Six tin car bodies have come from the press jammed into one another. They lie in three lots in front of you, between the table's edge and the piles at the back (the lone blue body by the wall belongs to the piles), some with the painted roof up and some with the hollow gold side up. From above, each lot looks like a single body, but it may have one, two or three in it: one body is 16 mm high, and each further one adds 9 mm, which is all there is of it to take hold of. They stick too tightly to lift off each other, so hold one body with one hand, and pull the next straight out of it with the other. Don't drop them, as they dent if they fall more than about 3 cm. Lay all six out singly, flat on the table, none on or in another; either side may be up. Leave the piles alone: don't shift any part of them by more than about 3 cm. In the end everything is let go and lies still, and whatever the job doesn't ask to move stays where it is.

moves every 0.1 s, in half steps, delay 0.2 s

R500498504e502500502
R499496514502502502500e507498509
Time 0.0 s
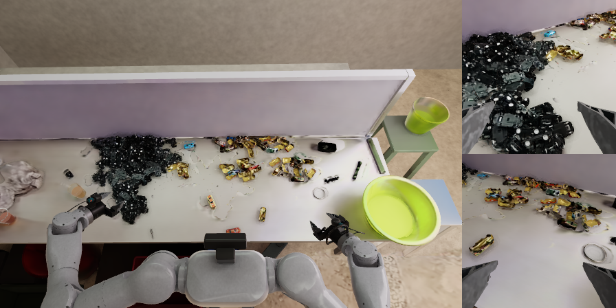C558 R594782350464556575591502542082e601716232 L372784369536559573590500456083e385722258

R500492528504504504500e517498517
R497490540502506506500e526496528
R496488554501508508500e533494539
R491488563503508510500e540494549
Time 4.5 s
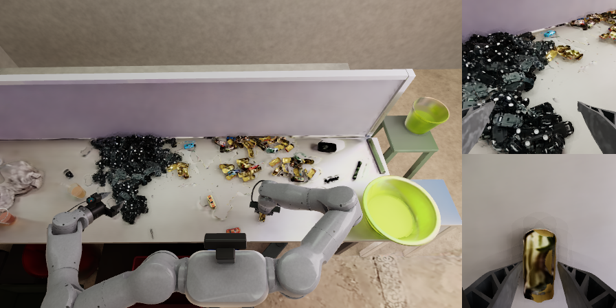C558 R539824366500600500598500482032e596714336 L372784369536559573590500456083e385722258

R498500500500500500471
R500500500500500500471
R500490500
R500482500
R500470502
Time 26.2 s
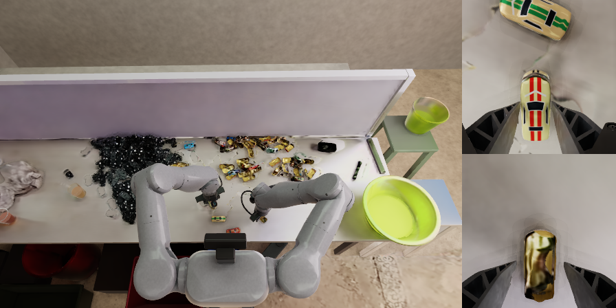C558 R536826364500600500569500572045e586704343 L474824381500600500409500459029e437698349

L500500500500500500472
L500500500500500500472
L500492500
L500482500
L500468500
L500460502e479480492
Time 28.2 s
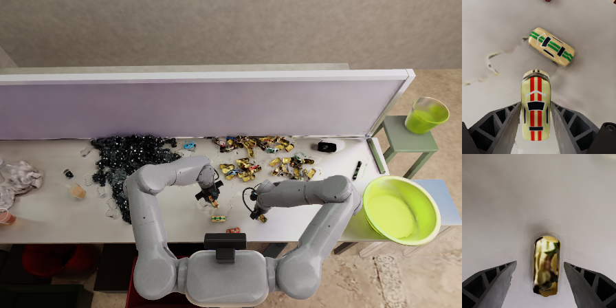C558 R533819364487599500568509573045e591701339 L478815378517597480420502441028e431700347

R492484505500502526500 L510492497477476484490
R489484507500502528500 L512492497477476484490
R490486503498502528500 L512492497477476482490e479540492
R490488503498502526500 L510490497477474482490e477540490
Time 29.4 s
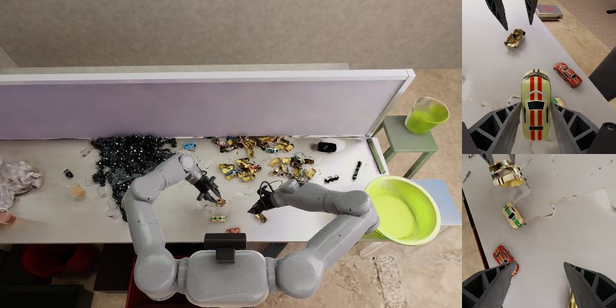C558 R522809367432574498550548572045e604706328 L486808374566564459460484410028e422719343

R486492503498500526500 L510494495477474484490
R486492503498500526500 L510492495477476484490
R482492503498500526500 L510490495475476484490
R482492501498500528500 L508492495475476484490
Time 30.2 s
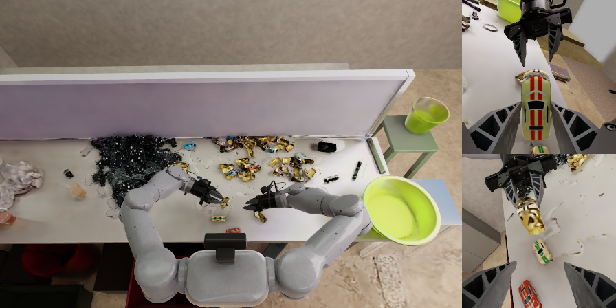C558 R515803369409541498527564572045e602717330 L492803372590531471486458410028e416730337

R482494499498500526500 L511492493475476484490
R482496501498498528500 L512488495475476482490
R480496500498498528500 L511490493477476482490
R478498500500500526500 L509492493477476484490
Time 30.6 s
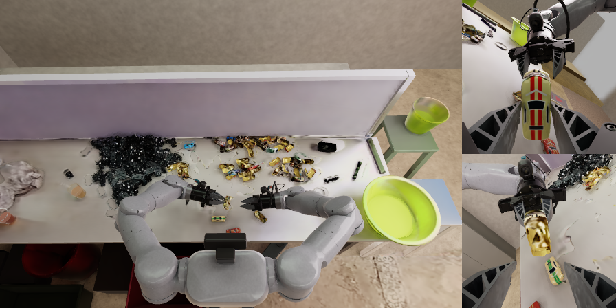C558 R511800370402521498514569571045e598724331 L494800372598515484495444417028e411735332

R486500497499500514500 L504496494485486491490
R490502495499500512500 L504496494487488491490
R488494501499500518500 L508490499485482489490
R490500497499498512500 L512496495489490493490
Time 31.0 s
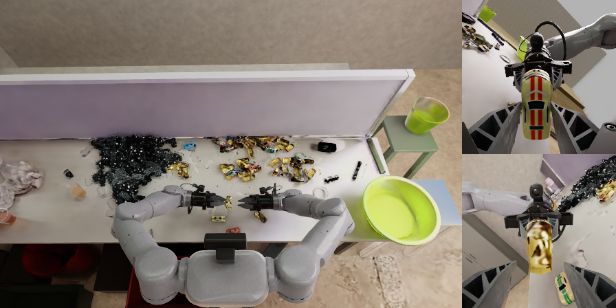C558 R508798370400506498503570571045e594732333 L496799371600504497500434425028e408738327

R494504496 L514498497
L516498501e504510496
L516498501e502510496
L514498501
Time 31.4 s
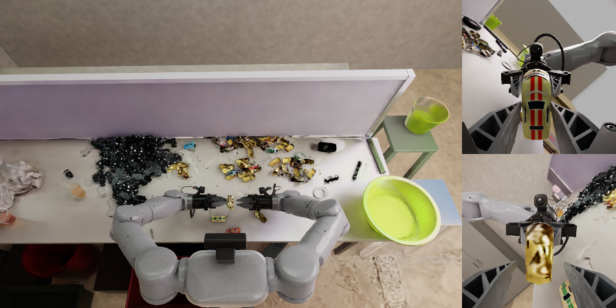C558 R506798371400500497498571571045e591735333 L498798370600501502502429429028e407739325

L512500501
L510500499
L508500499
L510500499
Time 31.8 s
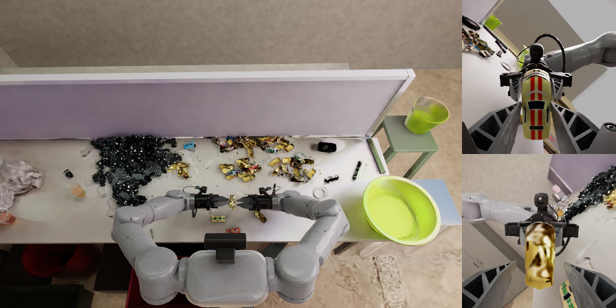C558 R506798370400499497498571571045e591735333 L500798370600500502502429430028e408741325

L512498499
L512498501
L512498501
L512500501
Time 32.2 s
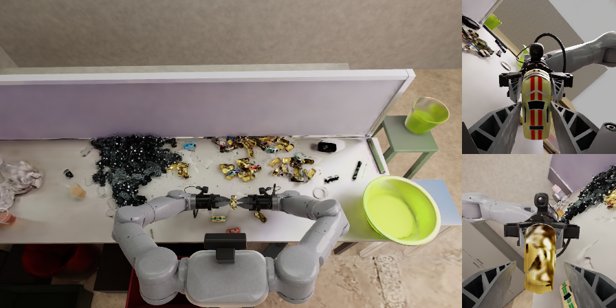C558 R506798370400499497498571571045e591736333 L502798370600500502502429430028e408741325

Re507504491 L510498501
Re507504491 L510498501
R504502502 L510498501
L512498501
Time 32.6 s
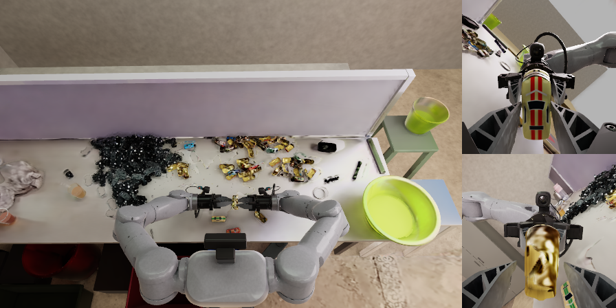C558 R506798370400499496497570571045e591736332 L503798370600501502502429430028e409741326

L510498501
L506498500
hold
hold
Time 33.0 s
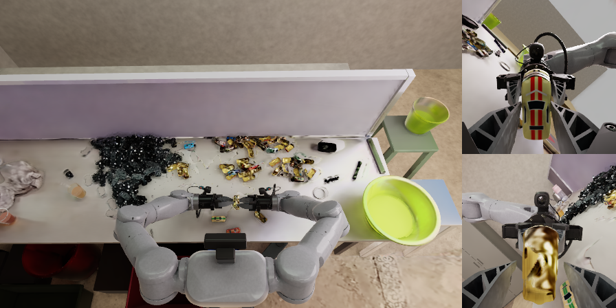C558 R506798370400499497497570571045e592736332 L505798370600501502502429430028e409741326

hold
R500500500500500500460
R500500500500500500460
R500500500500500500470
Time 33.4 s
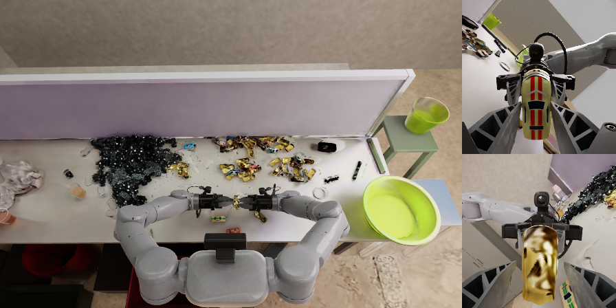C558 R506798370400499497497570571038e592736332 L505798370600500502502429430028e409741326

R500500500500500500471
R500500500500500500471
R500500500500500500471
R502500500 L498500500
R506500500 L496500500
R506500500 L496500500
R504500500 L496500500
L496500500
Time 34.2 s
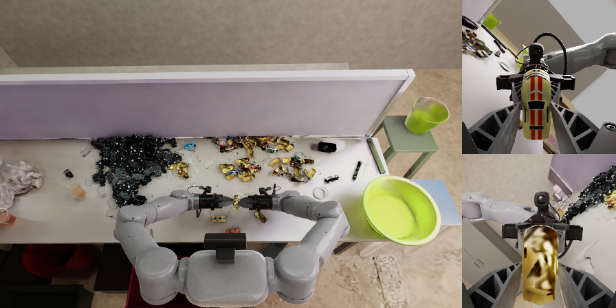C558 R507798370400499497497570571030e592736332 L505798370600500502502429430028e409741326

L496502500
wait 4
R504500500 L496500500
R508500501 L492500499
R512500501 L488500501
R514502501 L488500501
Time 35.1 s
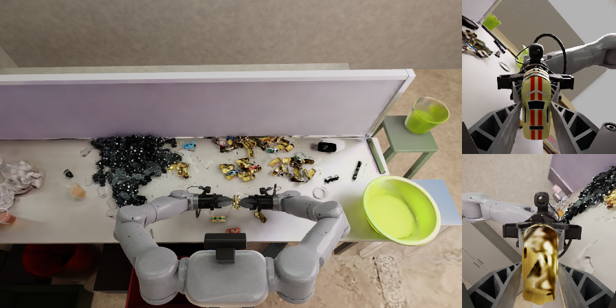C558 R507798370400499497497571571030e592736332 L504798370600500502502429430028e409741326

R516504503499502486490 L482504503501500514490
R518508505500502472490 L476508504500500526490
R519500512502500470490 L473504510500500530490
R517502515502500470490 L473506510499500532490
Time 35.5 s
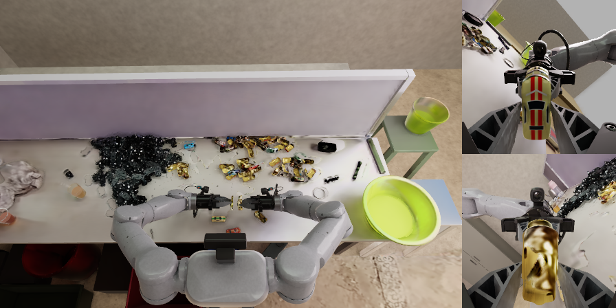C558 R510800370400507497503571570030e594734331 L501799371600507503507429430028e407738325

R511500513502500478490 L481502507500500522490
R509502511502500478490 L481504507500500522490
R511510511502500470490 L479512506500502530490
R507502511502500478490 L483504509502502522490
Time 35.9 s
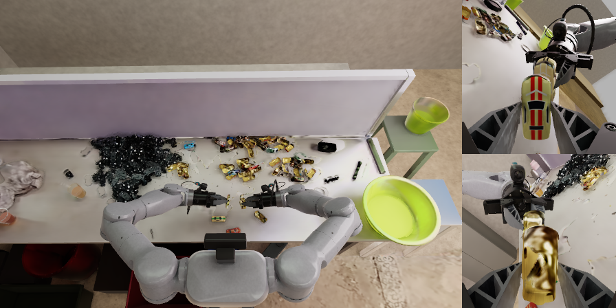C558 R513801372404527497517569571030e599725331 L496801372596527503521431430028e401730325

R507502513502500478490 L483504511502500522490e489486493
R509512511502500470490 L477514508500500530490e489484491
R505504510502500478490 L485502511500500520490
R503504512502500480490 L487504511500500522490
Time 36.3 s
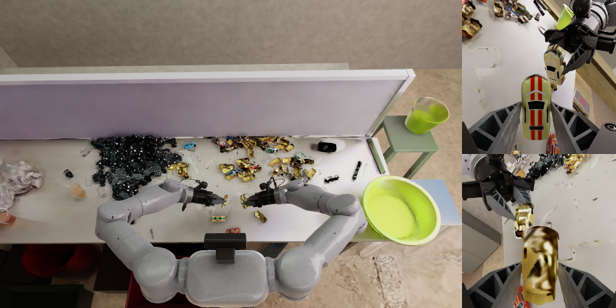C558 R515804374411545498530563571030e600718331 L492804374589546502534437430028e399726324

R507514511502500472490 L481514511500500530490
R501506508502498478490 L487506509500502522490
R499504508502498478490 L485508509500502522490
R503514510500500472490 L481514509500500528490
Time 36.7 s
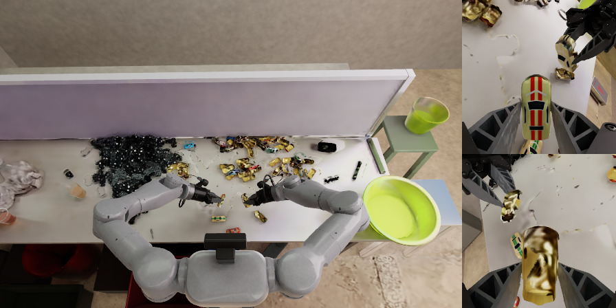C558 R516807376421561498542556571030e600713332 L488806376579561502545443431028e398722325

R499506508502498478490 L489508507502502522490
R497508508502498478490 L491508507500502522490
R501514508500498472490 L483516509500502530490
R498508506502498478490 L489510507500502522490e507500509
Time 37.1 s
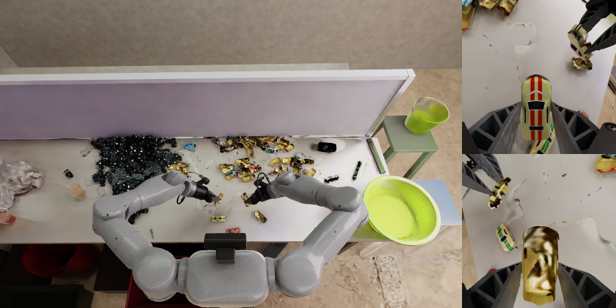C558 R518809378433574499551548571030e598710334 L484809378567574502554452431028e399719326

R498508506502498478490 L492510505500502522490e509504509
R502516506500500472490 L487518507500500528490
R496510506502498478490 L496510506500502522490
R494510504502496478490 L493510507500502522490
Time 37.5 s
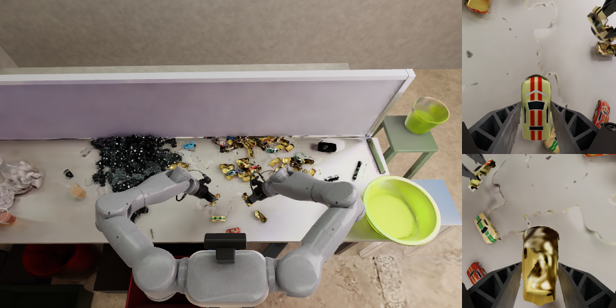C558 R519813379448586499560537571030e594707337 L480813379551586501563463431028e401718329

R500514506500498472490 L487516509500500528490
R496508506500498478490 L493512507500502522490
R495508508502498478490 L493512507500502520490e532482529
R499512508502500476490 L487516509500500524490e538478531
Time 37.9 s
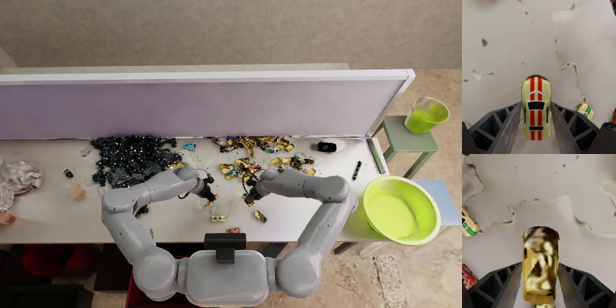C558 R520816380465594499565526572030e588705342 L477816381535594501568475431028e406718333

R494512505502498478490 L487516509500502526490
R494506504501498488490 L496508504501502514490
R494506502501498488490 L498508502501502512490
R500510504501500482490 L494512504499500518490e538476525
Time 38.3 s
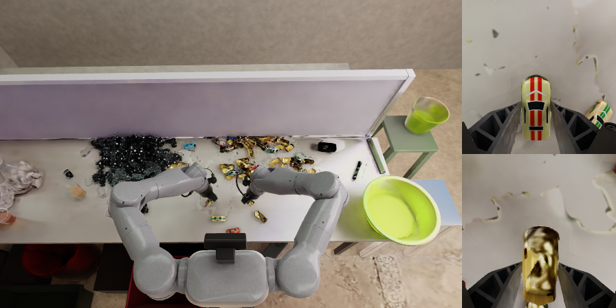C558 R521818381480598499568515572030e582704345 L475819382520598500571485431028e412715338

R494510504499498484490 L498514504499502518490e548470530
R494510502499498486490e452488518 L491510509503504518490
R496506504501500490490e459484515 L494508505501502512490
R500506506503498492490 L498508502499500508490
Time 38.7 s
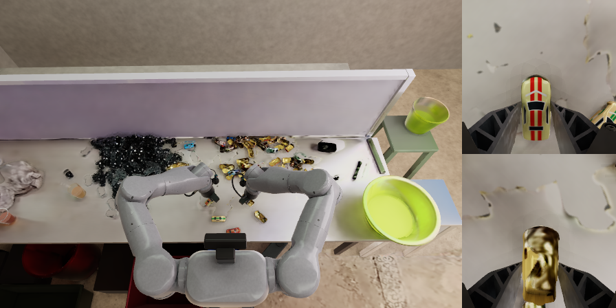C558 R521820381490600499569507572030e576704348 L474821382510600500572493431028e418712342

R500506506502498494490 L496510502500500506490e531476515
R498508504500500494490 L496512500500500506490e533472517
R498510502 L492506505501502508490
R500510502500500496490e473492508 L496506504
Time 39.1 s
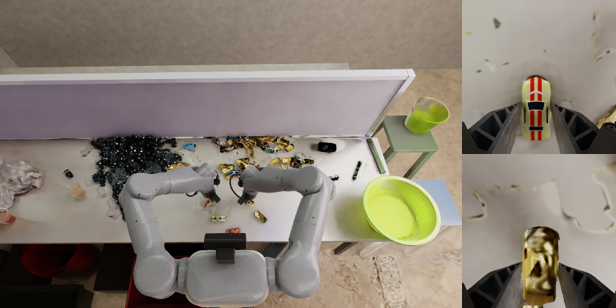C558 R521821382496600500569503572030e571703350 L473823382505600499573496432028e423711344

R500510500500500494490e471488508 L498508502502502504490
R498504504502498494490 L496510502502500506490e529484510
R498502504 L500506500e531478511
R500504504 L496502506
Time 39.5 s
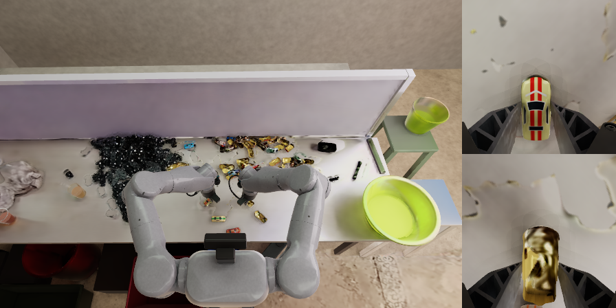C558 R521823381499600499569501572030e567702351 L472825383502600500573499432028e426709346

R498508502 L498506502
R498510502e482498505 L498508500
R498510500e480496504 L498510500e520492506
R500508504 L500510500e522490506
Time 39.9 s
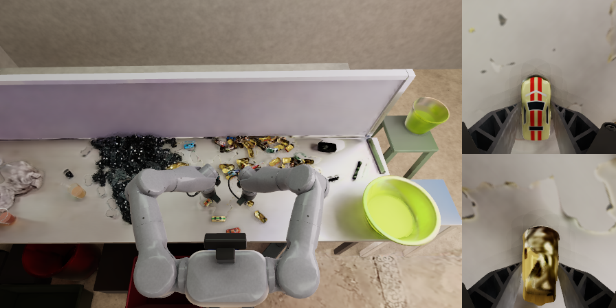C558 R521824382500600500569500572030e566703351 L472826383500600500573500432028e429707347

R498506504 L498506504
R498506502500500500518 L498502502500502500518
R498502500500500500518 L500500500500502500518
R498502500500500500514 L498500500500500502515
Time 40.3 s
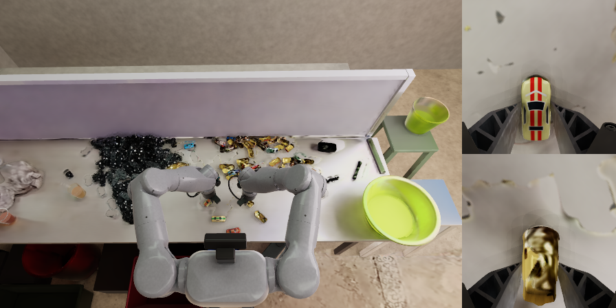C558 R521825382500600500569500572031e564702351 L472828383500600500573500431029e432706348

hold
hold
hold
hold
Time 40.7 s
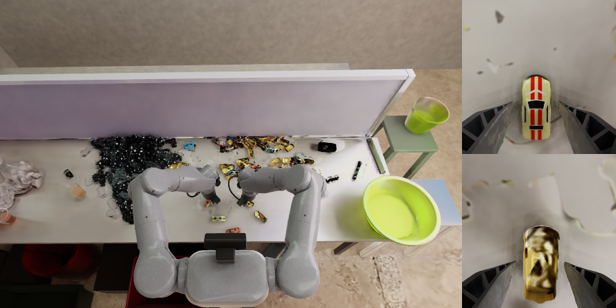C558 R521826382500600500569500572046e564703352 L472828383500600500573500431045e432706348

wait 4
R498494502
R498488504
R500488506
R498492504
R498496502500500500460
R498496502500500500460
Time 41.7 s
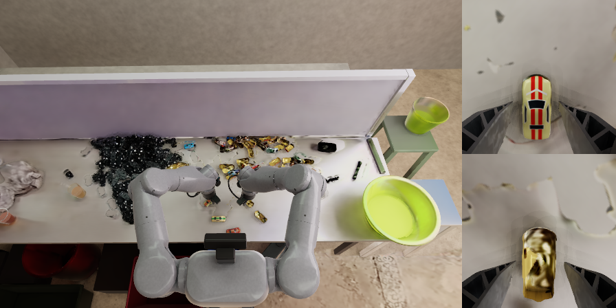C558 R521825383500600500570500572046e563702352 L472828383500600500573500431045e432706348

R498496502500498500469
R498498502500498500471
R498498502500500500471
R498498500500500500471
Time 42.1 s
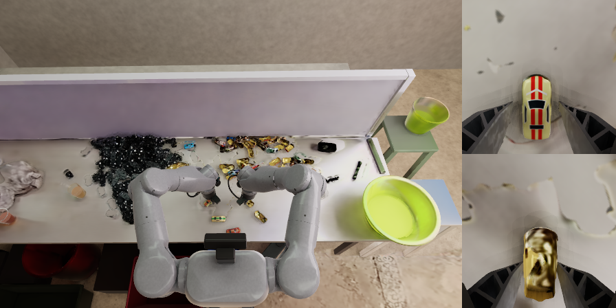C558 R521824383500600500569500572030e563702352 L472828383500600500573500431045e432706348

R500490500
R500482500
R500470500e496468496
R502462500e496460496
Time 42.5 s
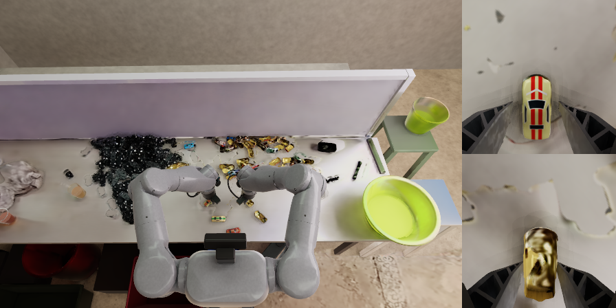C558 R521823383500600500569500572030e563701351 L472828383500600500573500431045e432706348

R502474502
R502492502
R502502496
hold
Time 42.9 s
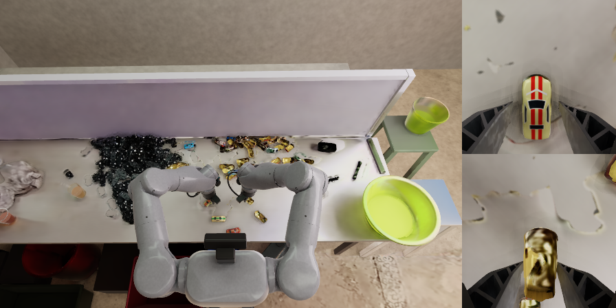C558 R520818383500600500569500572030e563696351 L472828383500600500573500431045e432706348

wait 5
R496498498499500508490 L502488498500500498500
R492494495499500516490 L504476496
R492490497498502520490 L504470498500500496500
R494492502501502514490 L506480498
R490490497500502520490 L506482496499500482500
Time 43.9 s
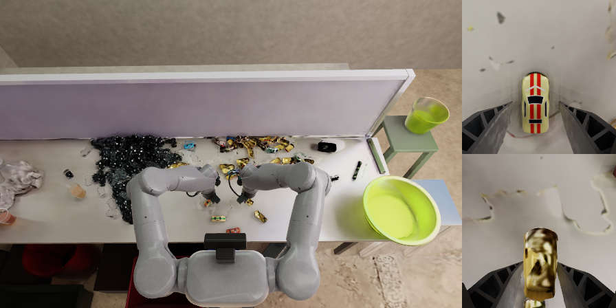C558 R519817382493600499569505573030e566696350 L472825383500600500573500431045e431704347

R481484492499500532490 L511478493501500468500e451482480
R485482493499502536490 L504474494501498464500e440486473
R487482493499502536490 L505476490501500462500
R485482493499502538490 L509476491501498460500
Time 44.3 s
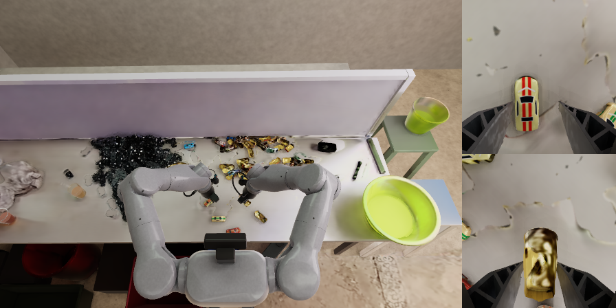C558 R516815380475597499566518573030e574696348 L475820382516599501571488431045e424702345

R485484491499504538490 L509476489499498462500
R487486491499504536490 L511476489499498462500
R485486489499502536490 L511478487501498462500
R485484491499502536490 L511480487501500460500e453532466
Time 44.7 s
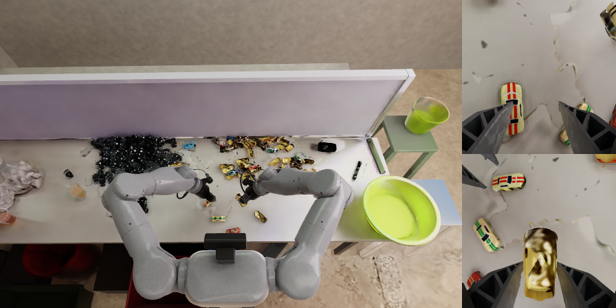C558 R512812378450587499559535572030e584699344 L477815381544590501565469431045e413702339

R487486493497502536490 L513480485499500460500e458538469
R488486495499502536490 L511482489499496462500
R488488495499502536490 L511480489501498462500
R487488491497502536490 L511482487501500462500
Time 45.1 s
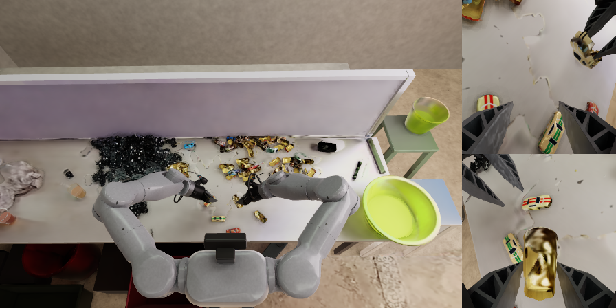C558 R507808376428570498547551572030e590705341 L480810378568574501553452430045e404708333

R487488491499502536490 L511484487499498462500
R487488493499502536490 L513484487499498462500
R487490493497502534490 L511484487501500462500
R487490491499502534490 L513484485501500462500e497556484
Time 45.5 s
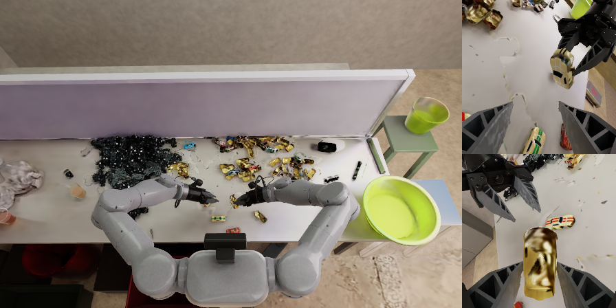C558 R503804374412548497531562572030e592713339 L484805375586551502538439430045e402715330

R485488489499500536490 L513486485499498462500e501560484
R485490489497500536490 L513486485499498460500
R483492491499500536490 L513488485499500462500
R483494489499500532490 L515488485501500466500
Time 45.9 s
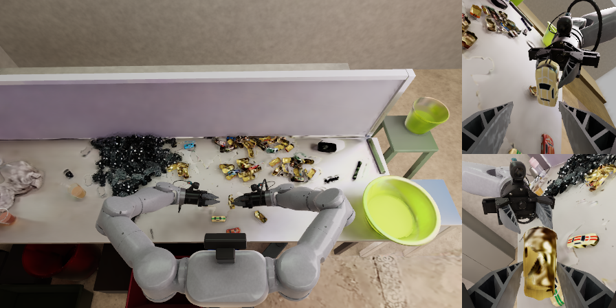C558 R500800372403523497514569571030e591723338 L487801373597524502519432429045e402725327

R485494489498500528490 L515490487501500468500
R490498495499500516490 L515496491499500482500
R496504500 L514504495
L512498499
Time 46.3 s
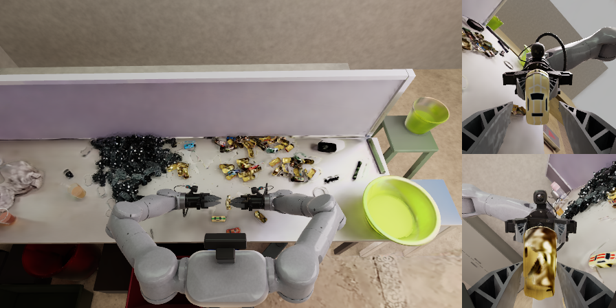C558 R497798370400501497498571570030e587733337 L489798370600501502502429429045e406735327

L512498499e498508494
L510498499e498508494
L508498501
L504500498
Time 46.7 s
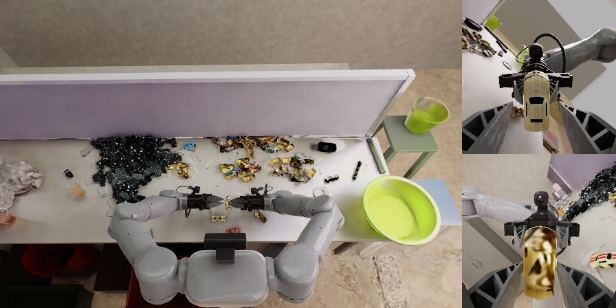C558 R497798370400500497498571570030e587735337 L492798370600500502502429429045e407736327

L506500498
L510500499
L512498497
L510498497
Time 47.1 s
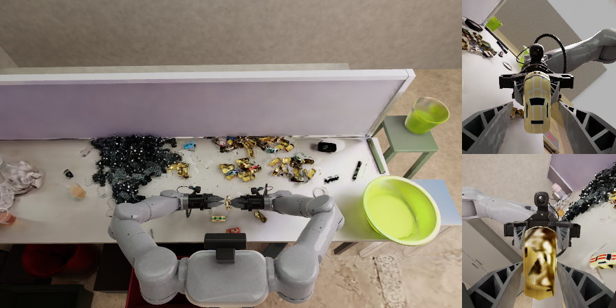C558 R497798370400500497498571571030e587735337 L493798371600500503502429429045e407737327

L510498499
L508498499
L508498499
L508498499
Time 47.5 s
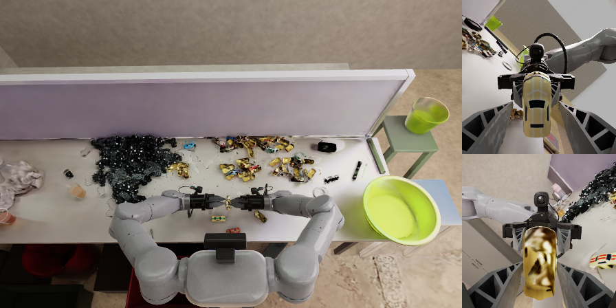C558 R497798370400500497498571571030e587735337 L495798370600500503502429430045e407737327

L508498499
L504498498
hold
hold
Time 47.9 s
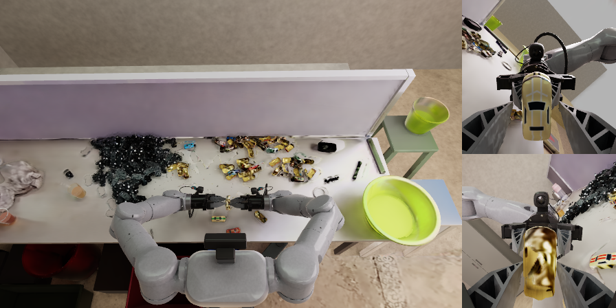C558 R497798370400500497498571571030e587735337 L496798370600500503502429430045e408737327

hold
L504498500
L506498500
L504500498
hold
L500500500500500500460
L500500500500500500460
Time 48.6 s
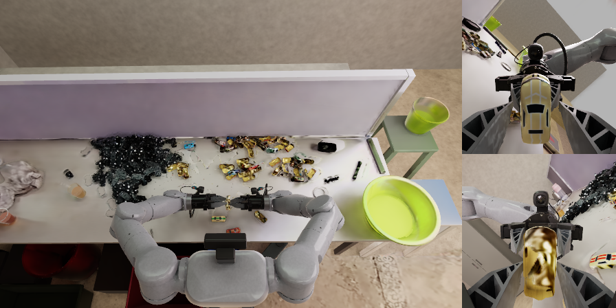C558 R497798370400500497498571571030e587735337 L497798370600500502501429429045e408737327

L500500500500500500469
L500500500500500500471
L500500500500500500471
L500500500500500500471
